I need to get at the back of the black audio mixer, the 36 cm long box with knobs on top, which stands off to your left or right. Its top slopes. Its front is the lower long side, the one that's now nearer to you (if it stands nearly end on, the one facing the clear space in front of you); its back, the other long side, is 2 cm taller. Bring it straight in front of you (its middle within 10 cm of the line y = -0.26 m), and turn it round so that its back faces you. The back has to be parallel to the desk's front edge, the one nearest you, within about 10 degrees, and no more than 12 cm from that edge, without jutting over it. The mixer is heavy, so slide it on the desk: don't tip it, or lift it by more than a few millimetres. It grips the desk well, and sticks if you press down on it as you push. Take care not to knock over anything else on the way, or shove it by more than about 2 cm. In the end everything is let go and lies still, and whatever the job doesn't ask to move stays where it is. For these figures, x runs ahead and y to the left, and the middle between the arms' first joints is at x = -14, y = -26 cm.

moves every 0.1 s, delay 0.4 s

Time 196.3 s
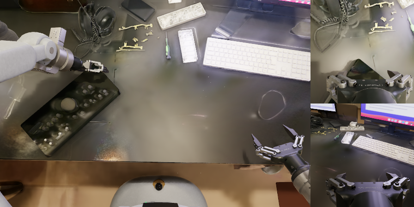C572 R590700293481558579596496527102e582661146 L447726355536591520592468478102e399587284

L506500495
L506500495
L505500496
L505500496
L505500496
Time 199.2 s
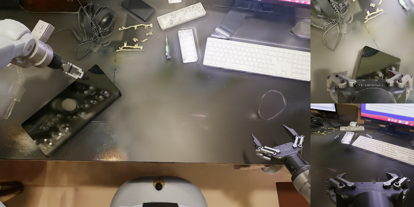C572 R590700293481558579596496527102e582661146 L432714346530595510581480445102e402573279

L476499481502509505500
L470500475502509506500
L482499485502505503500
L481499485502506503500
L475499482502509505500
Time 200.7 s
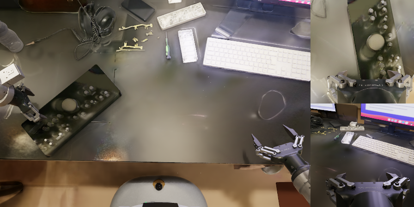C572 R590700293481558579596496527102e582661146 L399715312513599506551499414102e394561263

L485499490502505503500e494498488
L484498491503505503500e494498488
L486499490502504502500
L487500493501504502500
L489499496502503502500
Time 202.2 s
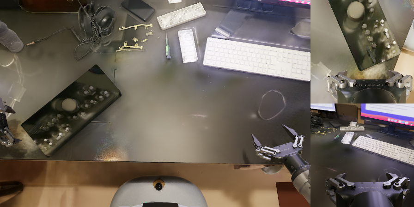C572 R590700293481558579596496527102e582661146 L383715297506600508531505405102e392556255

L497499505
L497499504
L497499503
L498500502
L499500502
hold
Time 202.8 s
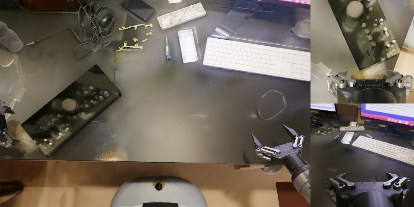C572 R590700293481558579596496527102e582661146 L383715297505600508531506405102e392556255

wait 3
L499514499
L499528499
L500536496
L500536498
L499527499
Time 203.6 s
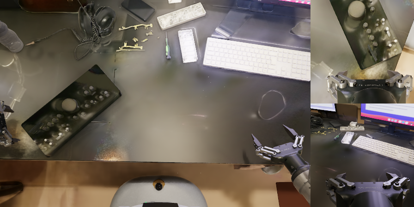C572 R590700293481558579596496527102e582661146 L382716298505599510531508405102e391559256

L499528499
L499532500e485530505
L500528497e486526502
L507512500
L514502503
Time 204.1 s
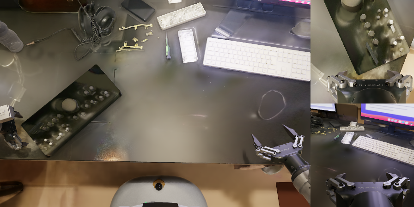C572 R590700293481558579596496527102e582661146 L382732298505599509531507405102e386570261

L515500498
L511499495
L509498494
L510497496
L514496493
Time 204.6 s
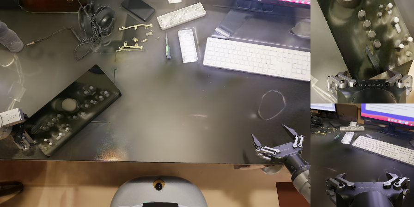C572 R590700293481558579596496527102e582661146 L386739297505599509531507405102e383576262

L519496490499499499500
L523496488
L527496487499498498500e497496492
L530495486499498497500e496496491
L531495487500498497500
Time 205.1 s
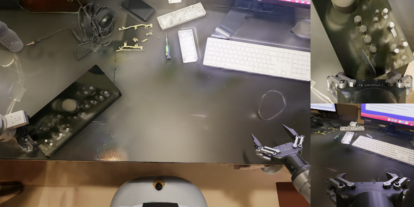C572 R590700293481558579596496527102e582661146 L389738295502599510532508406102e383574262

L531495488500498497500
L531495488499498497500
L531495489500498497500
L532494490500499497500
L526496494500500497500
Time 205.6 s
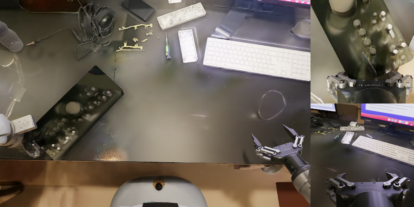C572 R590700293481558579596496527102e582661146 L396736290501600510537509407102e383572259

L523496495500500497500
L523496495500499497500
L525496494500499497500e496501494
L520497497500500497500e496501494
L519497498500500497500
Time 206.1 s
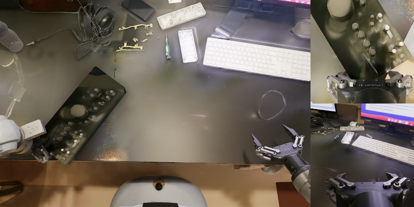C572 R590700293481558579596496527102e582661146 L403734285501600509540508409102e383571258

L519497497500500497500
L520496497501500497500
L519497497501500497500
L518497497500500497500
L518497497500499497500
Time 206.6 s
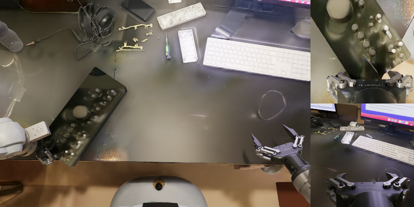C572 R590700293481558579596496527102e582661146 L407733283501600509541508409102e382571257

L517497498500500497500
L514498499500501497500
L513498500500501497500
L513498500500501497500
L513498500500501497500
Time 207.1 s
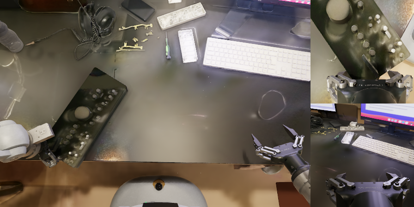C572 R590700293481558579596496527102e582661146 L409733282501600509543508410102e382571256

L513498500500501497500
L513498500500501497500
L513498500500501497500
L513498500500501497500
L513498500500501497500
L513498500500501497500
L513498500500501497500
L513498500500501497500
L513498500500501497500
L504496496500499497500
L496493491499497497500
L487495488498495499500
L481498488498494501500
L488508494499495501500
L496516498499495501500
L500520498498494500500
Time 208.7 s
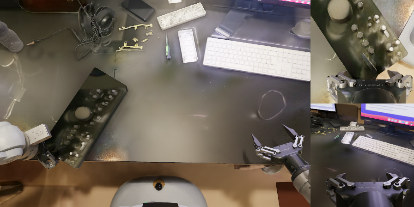C572 R590700293481558579596496527102e582661146 L407731279503600508546506412102e381571255

L500520500498495500500
L503512502499497501500
L509504503
L511499501
L509499496
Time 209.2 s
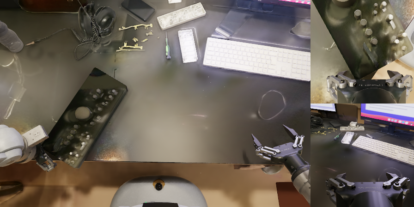C572 R590700293481558579596496527102e582661146 L404738278501600506554504416102e378575254

L509498494
L511497493e506495507
L514496492500498500500e507494508
L518495488499497500500
L523495485498495499500
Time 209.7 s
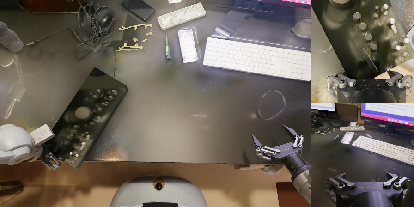C572 R590700293481558579596496527102e582661146 L408739278500600506555505417102e378578256

L526495484499494499500
L530495483499494500500e506501511
L532495481498494500500e510500518
L533494483498495499500
L532494485498494499500
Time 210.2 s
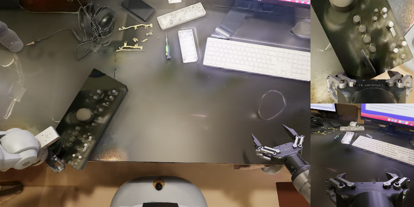C572 R590700293481558579596496527102e582661146 L412737275496600507562508422102e379578258

L533494485498494500500e510505519
L533495485499494500500e515505525
L534495486499495500500
L535495486498494500500
L500500500500500500500
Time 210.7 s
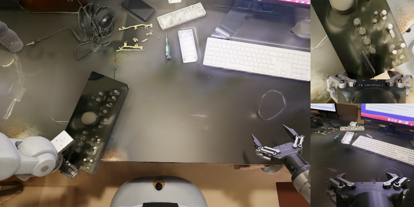C572 R590700293481558579596496527102e582661146 L422734269491599504572510431102e381580263

L500500500500500500500
L492499502500494503500
L505499499
hold
Le506496506
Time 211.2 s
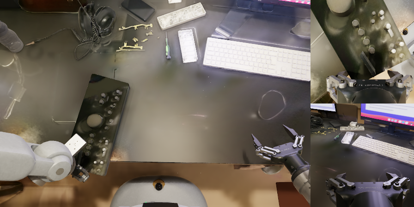C572 R590700293481558579596496527102e582661146 L426734267487599504576512436102e384583269

Le506496505
hold
hold
hold
Le511493509
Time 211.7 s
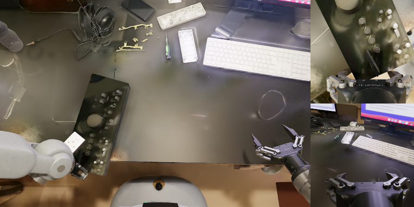C572 R590700293481558579596496527102e582661146 L427733267487599504576513437102e386582270

Le522487518
Le527485521
Le529485521
Le533485522
Le537485523
Le540485524
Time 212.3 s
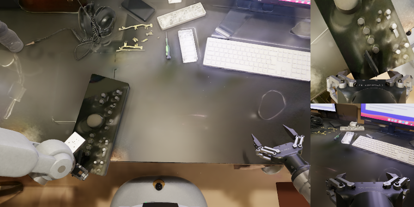C572 R590700293481558579596496527102e582661146 L427733267487599503577512437102e393578275

Le542486523
Le544488523
Le546490522
hold
hold
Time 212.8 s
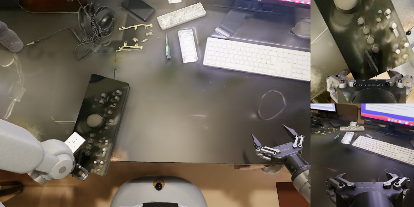C572 R590700293481558579596496527102e582661146 L427733267487599503577512437102e404574281

hold
hold
hold
hold
hold
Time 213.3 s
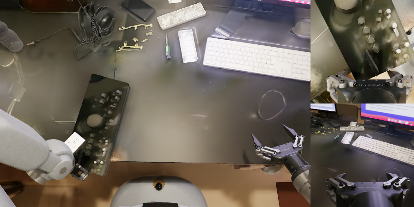C572 R590700293481558579596496527102e582661146 L427733267487599503576512437102e413571286

hold
hold
hold
hold
L498490497
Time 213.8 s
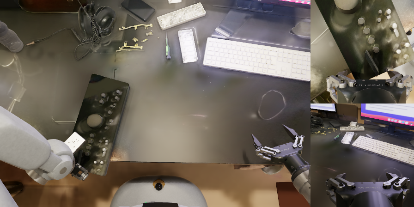C572 R590700293481558579596496527102e582661146 L427733267487599503577512437102e416569285

L497480493
L498471495499501497500
L499467496497502494500
L497466498497501493500
L496467497497501493500
L497494499499500496500
L498520502
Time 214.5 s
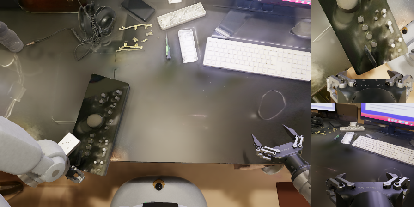C572 R590700293481558579596496527102e582661146 L427722264493600500576505435102e415560278

L500534500
L500536502
L499527502
L499527502
L500532503
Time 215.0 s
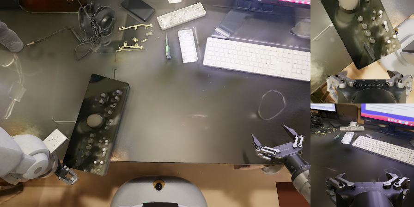C572 R590700293481558579596496527102e582661146 L426725263498600497576500435102e411559275

L500526502
L505512506
L510503509
L511499506
L509497502
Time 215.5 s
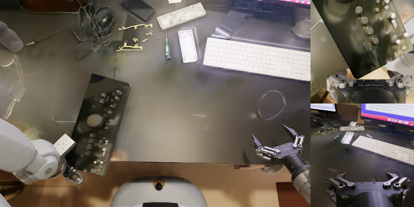C572 R590700293481558579596496527102e582661146 L426739262498600497576500435102e409573284

L509495498
L512494498
L518493497499499499500
L522492497499498498500
L526491498499498498500
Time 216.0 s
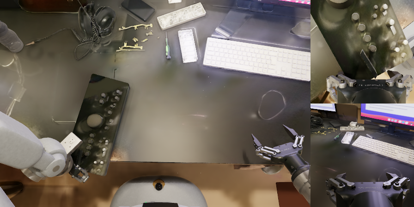C572 R590700293481558579596496527102e582661146 L429738264497600498576501435102e410575286

L528490498500498498500
L532489498500498497500
L534488498499497497500
L534488500499497498500
L534489501499497498500
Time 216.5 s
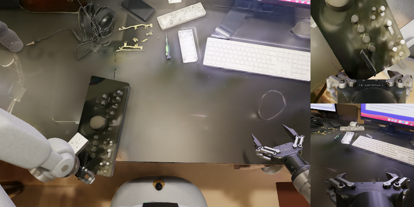C572 R590700293481558579596496527102e582661146 L437735261496600495579500439102e412573286

L514493497501497498500
L494497493502497499500
L490507493501496501500
L495517498501496501500
L500522501501495501500
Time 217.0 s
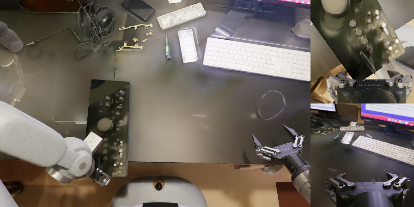C572 R590700293481558579596496527102e582661146 L449730259498600493583497445102e414574287

L500521502501495501500
L503512506
L506504510
L508499509
L507498505
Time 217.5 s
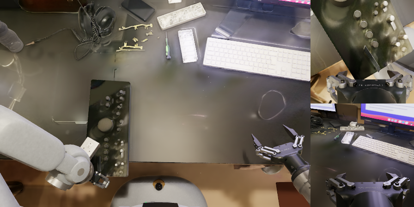C572 R590700293481558579596496527102e582661146 L446738256498600494588499452102e413579289

L508497502
L512496502
L517494502501503499500
L520493504501504498500
L523492504502503497500
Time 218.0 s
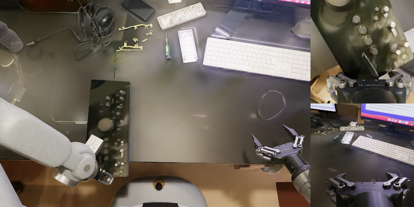C572 R590700293481558579596496527102e582661146 L449738258497600494588500453102e415582291

L526492505502503497500
L527491504502504497500
L525491503503504497500
L522492503503503497500
L515495502501502498500
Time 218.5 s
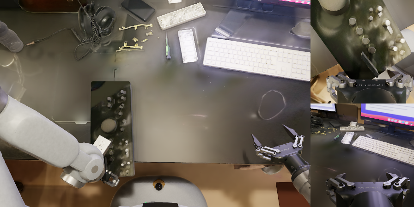C572 R590700293481558579596496527102e582661146 L456735257497600494586500450102e418582293

L513496503
L514496503501502498500
L514496503502503498500e497503500
L513496504502502498500e495504499
L513496504501501497500
